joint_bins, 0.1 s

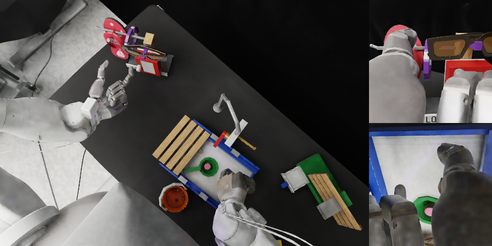R joints 94 -43 -38 115 -134 22 -25, 366 -104 86, 33 -30 -89, -67 -74 0, 62, tips -51 -63 199, -46 -135 198, -19 -80 96, 0 -82 92, 20 -87 81. L joints 15 -84 27 110 82 41 19, 378 413 196, 84 31 44, 54 -56 -63, 69, tips -52 62 200, -51 143 200, -17 78 100, 1 80 93, 21 83 84. Camera 261 25 998, 15 14 -98, 68 -73 0

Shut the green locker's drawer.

129 126 127 128 127 128 129 199 128 128 128 128 128 128 128 128 128 128 128 128 128 128 128 128 128 128 128 128 128 128 188 128 128 128 128 128 128 128 128 128 128 128 128 128 128 128
